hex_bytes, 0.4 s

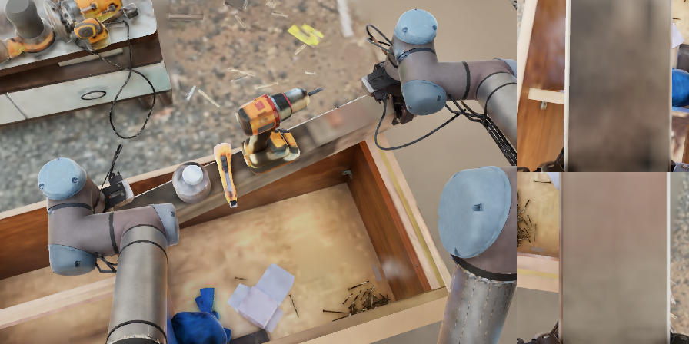R 312 1164 702, 3 100 1, -42 0 91, 78. L -327 1186 397, 3 100 2, 43 0 -90, 78. Camera 1641, 0 91 42, 100 0 0

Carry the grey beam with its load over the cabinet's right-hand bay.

7CB77481982180188939A8386F581D7EE80188A3AC
